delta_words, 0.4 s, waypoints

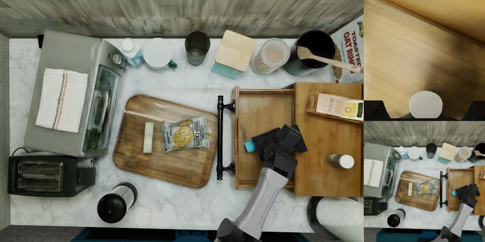R 268 990 -49, 15 96 23, 41 15 -90, 39. Camera 1059, -1 100 4, 100 1 0

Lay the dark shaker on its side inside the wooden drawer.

R right 1 up 3 away 3 tipaway 1 open 16
